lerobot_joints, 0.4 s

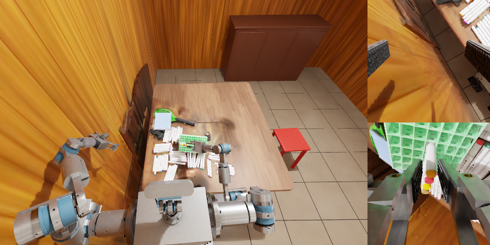R joints 123 -91 -91 -92 26 86 86, 568 -114 162, 55 45 -70, -77 -6 -64, 20. L joints 96 -107 -60 -114 -48 -47 -90, 456 370 459, 56 -2 -83, -51 -79 -32, 93. Camera -125 -38 1325, 62 -4 -78, -7 -100 -1
{"right_j1.pos": 123.0, "right_j2.pos": -90.6, "right_j3.pos": -91.4, "right_j4.pos": -91.8, "right_j5.pos": 26.2, "right_j6.pos": 86.4, "right_j7.pos": 86.0, "right_grip.pos": 22, "left_j1.pos": 96.3, "left_j2.pos": -107.5, "left_j3.pos": -59.7, "left_j4.pos": -114.2, "left_j5.pos": -48.3, "left_j6.pos": -46.5, "left_j7.pos": -89.9, "left_grip.pos": 99}

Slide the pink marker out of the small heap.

{"right_j1.pos": 123.6, "right_j2.pos": -90.6, "right_j3.pos": -90.8, "right_j4.pos": -95.9, "right_j5.pos": 26.3, "right_j6.pos": 91.0, "right_j7.pos": 87.5, "right_grip.pos": 22, "left_j1.pos": 96.3, "left_j2.pos": -107.6, "left_j3.pos": -59.9, "left_j4.pos": -114.6, "left_j5.pos": -48.5, "left_j6.pos": -46.2, "left_j7.pos": -89.7, "left_grip.pos": 99}
